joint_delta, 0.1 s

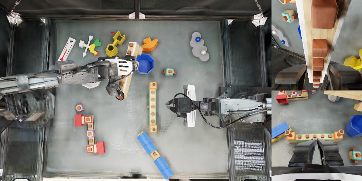R joints 0 -22 56 -7 8 8, 6 -124 130, 2 72 -70, 100 -2 1, 0. L joints 17 5 26 35 25 82, 192 27 138, 40 -51 -77, 16 86 -49, 31. Camera -8 10 864, 10 -1 -100, 1 -100 1

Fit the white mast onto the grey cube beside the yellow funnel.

R496603581592269403500 L478451517462442385487
